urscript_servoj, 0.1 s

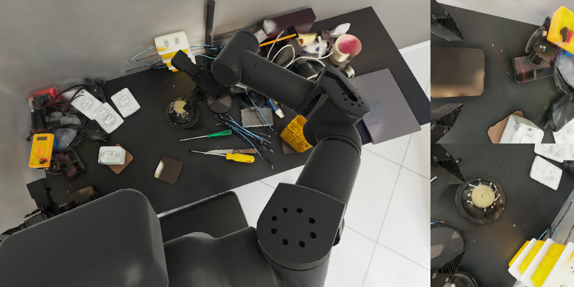R joints -55 -50 59 -99 -79 69 -13, 493 -196 110, 30 23 -93, 61 -79 0, 108. L joints 29 34 14 -131 87 70 55, 257 311 39, 34 3 -94, 10 -100 0, 105. Camera 105 -143 887, 24 -8 -97, -31 -95 0
servoj([-0.9558, -0.8813, 1.0325, -1.7343, -1.3824, 1.2032, -0.2329]) # right
rq_move(0) # right
servoj([0.5061, 0.5916, 0.2482, -2.2781, 1.5239, 1.2236, 0.9666]) # left
rq_move(6) # left

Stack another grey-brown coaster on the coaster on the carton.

servoj([0.6368, 0.5650, 0.2832, -2.4359, 1.3697, 1.1348, 0.8638]) # left
rq_move(8) # left
